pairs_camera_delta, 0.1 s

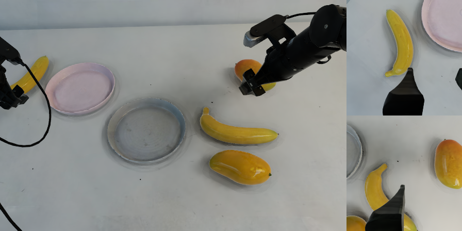R 193 -81 641, -24 22 94, 81 -49 32, 91. L -375 -61 678, 4 12 99, 77 62 -11, 66. Camera 564, -4 -62 -78

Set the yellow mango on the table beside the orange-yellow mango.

R: position x=-7 y=+38 z=-31 rotation rx=-3.5 ry=-2.0 rz=-5.8 grip=+1 | L: position x=+19 y=+15 z=-29 rotation rx=+0.7 ry=+1.0 rz=+1.0 grip=+1
